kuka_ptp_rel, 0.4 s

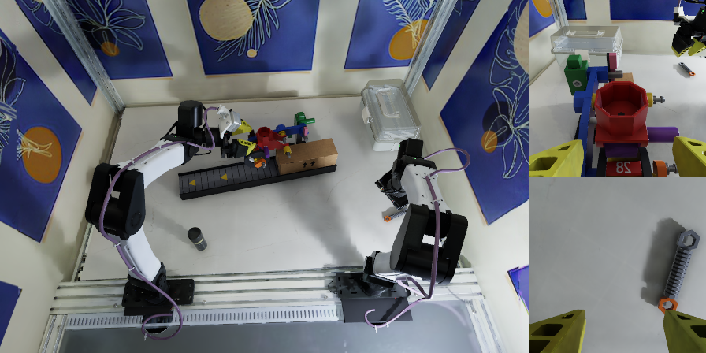R joints -19 76 48 -45 3 40, 251 -400 88, 24 -14 -96, -84 -52 -13, 49. L joints -18 103 70 4 58 27, 392 25 225, 17 -95 -26, -99 -17 0, 56. Camera -196 -23 941, 53 1 -85, -3 -100 -3

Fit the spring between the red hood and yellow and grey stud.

R: PTP_REL {A1 -7.23, A2 7.49, A3 5.82, A4 -4.28, A5 -0.65, A6 -1.15}
R: GRIP(50.0)
L: GRIP(55.8)
